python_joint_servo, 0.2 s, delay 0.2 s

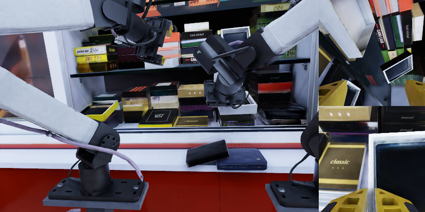R joints 57 64 30 -9 46 35, 252 -58 117, 88 5 -48, 4 -100 -2, 6. L joints -37 41 46 -22 -16 -82, 255 95 285, 90 -33 -27, 18 -30 94, 62. Camera -409 8 257, 96 17 -21, 15 -99 -8
right.servo_j([0.997, 1.114, 0.530, -0.165, 0.798, 0.605])
right.gripper.move(0.006)
left.servo_j([-0.648, 0.716, 0.807, -0.382, -0.287, -1.436])
left.gripper.move(0.062)

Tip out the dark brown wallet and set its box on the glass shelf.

right.servo_j([0.939, 0.853, 0.458, -0.211, 0.445, 0.356])
right.gripper.move(0.004)
left.servo_j([-0.413, 0.751, 0.968, -0.640, 0.281, -1.185])
